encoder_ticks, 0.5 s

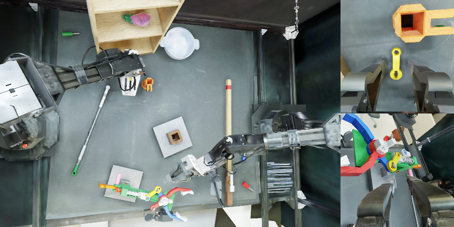R joints 9 7 33 -51 -29 -17, -165 27 161, -52 78 -35, 32 55 77, 18. L joints 28 16 22 2 50 -151, 178 128 14, 3 -1 -100, -100 5 -3, 34. Camera -4 200 850, 6 -26 -96, -1 -97 26
2149,2129,2423,1472,1713,1857,18,2368,2235,2304,2068,2611,331,34

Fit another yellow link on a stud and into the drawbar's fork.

2149,2129,2423,1472,1713,1857,17,2378,2236,2306,2066,2607,334,0
